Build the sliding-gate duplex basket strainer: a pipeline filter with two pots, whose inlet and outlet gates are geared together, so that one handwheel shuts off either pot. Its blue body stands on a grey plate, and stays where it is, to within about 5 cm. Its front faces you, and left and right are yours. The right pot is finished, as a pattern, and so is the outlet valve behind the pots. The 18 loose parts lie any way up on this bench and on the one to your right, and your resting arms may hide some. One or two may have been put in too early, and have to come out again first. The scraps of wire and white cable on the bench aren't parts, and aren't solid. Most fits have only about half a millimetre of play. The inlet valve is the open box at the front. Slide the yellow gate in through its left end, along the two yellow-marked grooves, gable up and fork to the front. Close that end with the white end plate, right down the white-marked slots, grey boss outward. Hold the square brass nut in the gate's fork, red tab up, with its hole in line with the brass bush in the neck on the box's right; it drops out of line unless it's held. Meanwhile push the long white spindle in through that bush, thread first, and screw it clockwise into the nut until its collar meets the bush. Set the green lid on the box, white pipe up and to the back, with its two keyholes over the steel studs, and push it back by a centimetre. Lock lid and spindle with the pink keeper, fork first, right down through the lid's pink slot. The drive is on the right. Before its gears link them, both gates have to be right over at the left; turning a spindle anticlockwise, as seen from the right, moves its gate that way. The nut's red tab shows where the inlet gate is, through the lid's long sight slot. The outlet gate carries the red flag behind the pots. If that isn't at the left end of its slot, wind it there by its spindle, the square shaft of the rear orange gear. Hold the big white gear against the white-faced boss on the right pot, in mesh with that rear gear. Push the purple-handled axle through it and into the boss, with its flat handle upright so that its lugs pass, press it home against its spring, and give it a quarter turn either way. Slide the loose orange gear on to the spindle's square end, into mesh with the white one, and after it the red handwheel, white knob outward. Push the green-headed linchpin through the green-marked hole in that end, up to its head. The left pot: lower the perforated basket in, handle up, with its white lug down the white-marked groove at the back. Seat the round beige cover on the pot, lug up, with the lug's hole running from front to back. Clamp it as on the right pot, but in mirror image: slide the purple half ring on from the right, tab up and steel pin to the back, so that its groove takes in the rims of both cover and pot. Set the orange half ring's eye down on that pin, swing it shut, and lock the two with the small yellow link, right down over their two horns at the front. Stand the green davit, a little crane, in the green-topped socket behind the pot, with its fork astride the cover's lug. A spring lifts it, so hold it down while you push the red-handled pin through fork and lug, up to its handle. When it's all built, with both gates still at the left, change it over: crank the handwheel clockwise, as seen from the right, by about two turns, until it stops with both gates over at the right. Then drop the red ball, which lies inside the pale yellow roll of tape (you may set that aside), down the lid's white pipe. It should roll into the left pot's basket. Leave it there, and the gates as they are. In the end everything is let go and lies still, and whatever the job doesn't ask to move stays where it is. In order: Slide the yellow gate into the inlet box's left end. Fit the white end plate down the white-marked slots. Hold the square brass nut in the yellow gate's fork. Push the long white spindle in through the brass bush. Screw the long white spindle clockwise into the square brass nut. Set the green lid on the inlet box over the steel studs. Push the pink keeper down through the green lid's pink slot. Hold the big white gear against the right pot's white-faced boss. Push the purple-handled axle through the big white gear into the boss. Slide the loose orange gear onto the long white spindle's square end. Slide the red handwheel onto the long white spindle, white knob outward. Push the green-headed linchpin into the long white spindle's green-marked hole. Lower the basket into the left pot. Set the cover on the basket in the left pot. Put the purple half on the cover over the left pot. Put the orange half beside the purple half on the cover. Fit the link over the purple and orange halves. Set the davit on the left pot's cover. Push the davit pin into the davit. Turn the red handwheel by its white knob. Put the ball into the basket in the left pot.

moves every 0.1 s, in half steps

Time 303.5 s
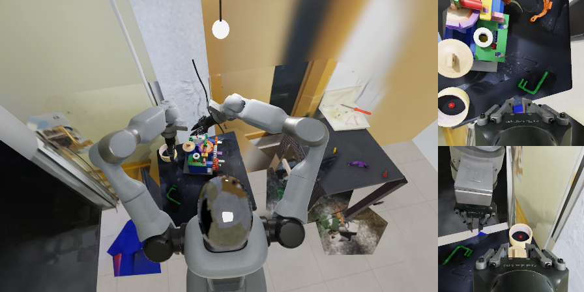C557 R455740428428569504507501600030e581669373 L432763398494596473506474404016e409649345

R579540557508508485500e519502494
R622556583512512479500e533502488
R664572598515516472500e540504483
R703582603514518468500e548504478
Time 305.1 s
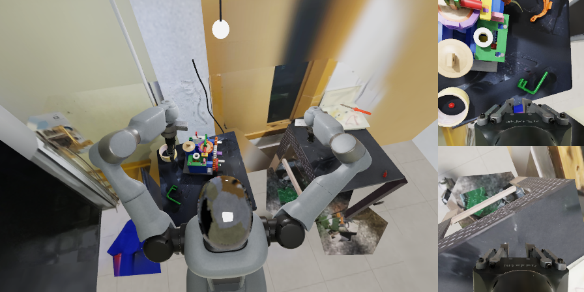C557 R633790446529594517519477595030e613676354 L432763398494596473506474404016e409649345

R708510402482508464500e531512472
R738516368475514461500e538518465
R693508375476510467500e533518470
R645500399481508474500e525514475
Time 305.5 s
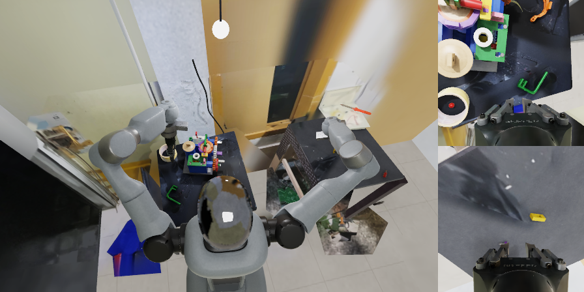C557 R674791423553585501520487597030e619679349 L432763398494596473506474404016e409649345

R603500420486506482500e518510480
R559498453493504491500e511504489
R522498481e504500496
R506498495
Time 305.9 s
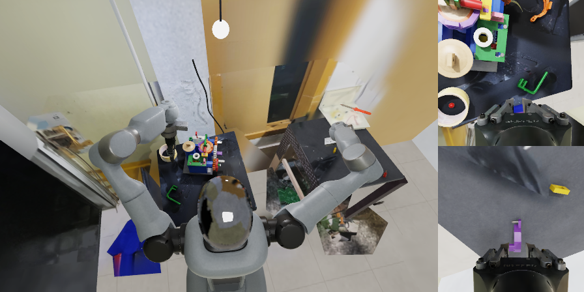C557 R685791415558581495522490597030e621680347 L432763398494596473506474404016e409649345

hold
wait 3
R516526500500498496500
R532548502497498494500
R536552496
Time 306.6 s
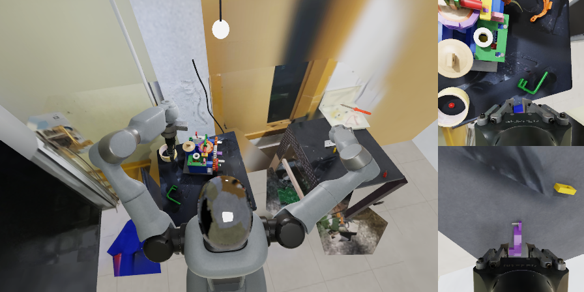C557 R689797415559580495521491597030e621684349 L432763398494596473506474404016e409649345

R532538500
R520524502
R514516498
R508510501
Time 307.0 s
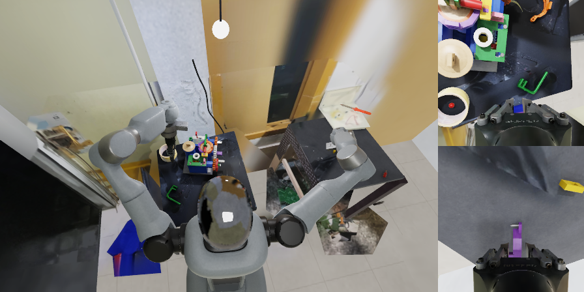C557 R692801415560580495521491597030e620688351 L432763398494596473506474404016e409649345

R506506499
R502502500500500500470
R500502500500500500470
R500502500500500500481
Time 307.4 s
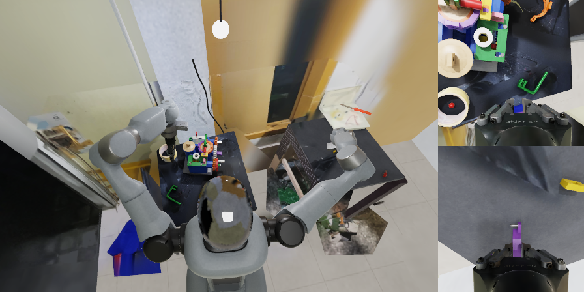C557 R693802415560580495521491597016e620689351 L432763398494596473506474404016e409649345

R500502500500500500486
R500502500500500500485
R500502500500500500485
R500492500
R500484500
R500444500
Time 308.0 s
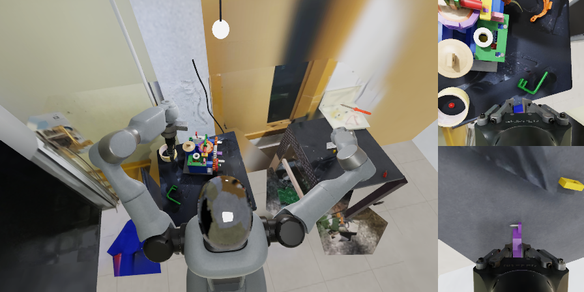C557 R693799414560580494521491597016e621687351 L432763398494596473506474404016e409649345

R500412500
R501436506
R500478504
R500500496
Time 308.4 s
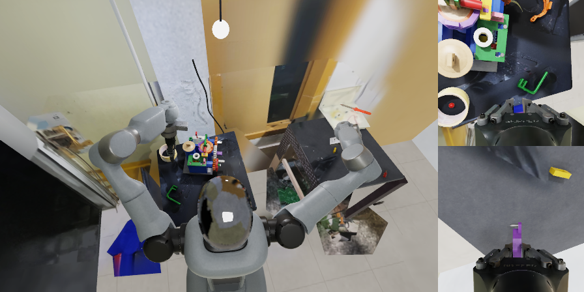C557 R693790415560580495521490597016e621682347 L432763398494596473506474404016e409649345

hold
hold
L514496502502506498500e500496496
L551482504507522487500e499490488
L599462505513544474500e497482476
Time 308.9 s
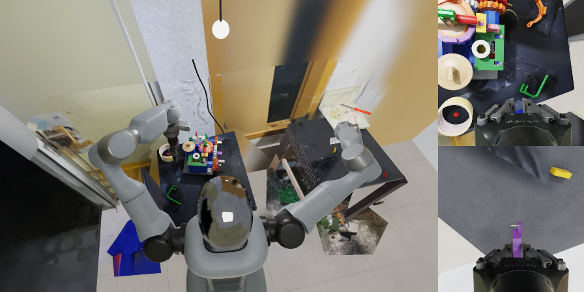C557 R693790415560580495521491597016e621682347 L439761399498597477493477403016e409648343

L638442496518562466500e496474468
L664428477520572463500e498472462
L672418456522576461500e495472460
L664416439520576463500e495474460
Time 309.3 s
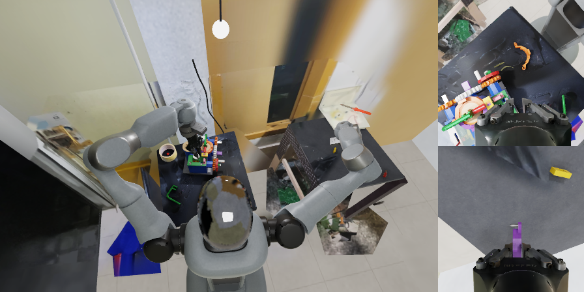C557 R693790415560580495521491597016e621682347 L472745393516598488442499419016e408643336

L639424428517568470500e496478464
L605440432514554478500e497484472
L561464453509534487500e498490482
L524486481503512494500e497496492
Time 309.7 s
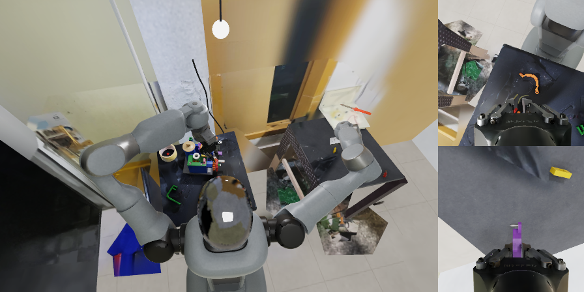C557 R693790415560580495521491597016e621682347 L491735382526596489419515443016e408640331

L504498498
hold
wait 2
R489498495502502504490e503494494
R462494486504510516490e506482481
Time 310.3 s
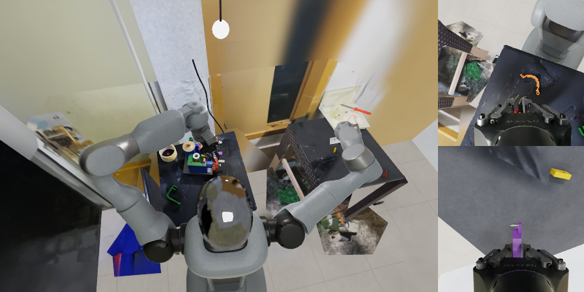C557 R691789414557582494523491597016e621680346 L491735382526596489419516443016e407640331

R422488473505518530490e508468469
R381478467507524541490e509456453
R342468460506526554490e511450438
R310452459507526562490e514450426
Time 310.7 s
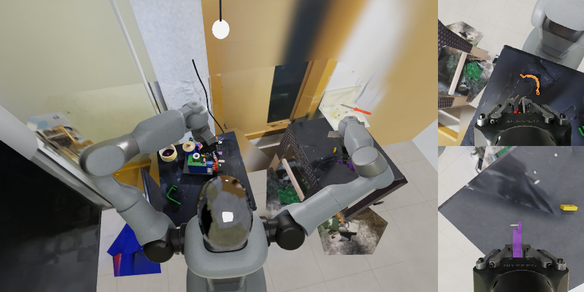C557 R663785405525596490543499591016e623672336 L491735382526596489420516443016e407640331

R288432458506522568490e514454416
R275412455504514572490e514462412
R283396452502508570490e514474414
R301390450501502564490e513484420
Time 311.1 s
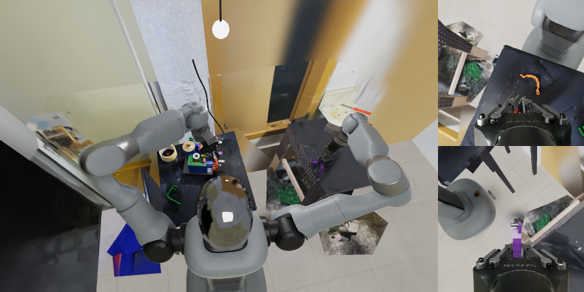C557 R617766396473596491547522586016e626665320 L491735382526596489420516443016e407640331

R334396455502498554490e510492432
R379414460501496542490e508498449
R429446474501496526490e505500469
R475480491501498510490e503502488
